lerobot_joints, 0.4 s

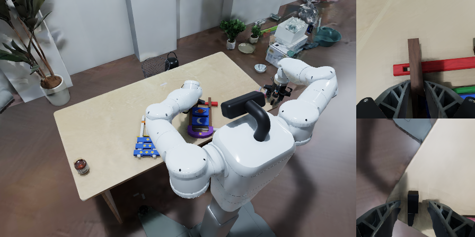R joints -12 -22 -24 -52 -18 -46 42, 373 -572 20, 0 0 -100, 81 59 0, 36. L joints 17 -90 12 -53 -108 38 27, 544 -117 26, 38 -25 -89, -55 -83 0, 16. Camera -277 364 1099, 56 -27 -78, -43 -90 0
{"right_j1.pos": -11.6, "right_j2.pos": -22.4, "right_j3.pos": -23.8, "right_j4.pos": -52.0, "right_j5.pos": -18.0, "right_j6.pos": -45.9, "right_j7.pos": 42.1, "right_grip.pos": 46, "left_j1.pos": 17.3, "left_j2.pos": -89.9, "left_j3.pos": 11.7, "left_j4.pos": -53.0, "left_j5.pos": -107.7, "left_j6.pos": 37.9, "left_j7.pos": 27.1, "left_grip.pos": 21}

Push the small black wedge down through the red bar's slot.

{"right_j1.pos": -12.1, "right_j2.pos": -22.7, "right_j3.pos": -23.9, "right_j4.pos": -51.3, "right_j5.pos": -18.1, "right_j6.pos": -46.0, "right_j7.pos": 41.4, "right_grip.pos": 0, "left_j1.pos": 17.3, "left_j2.pos": -89.9, "left_j3.pos": 11.7, "left_j4.pos": -53.0, "left_j5.pos": -107.7, "left_j6.pos": 37.9, "left_j7.pos": 27.1, "left_grip.pos": 0}
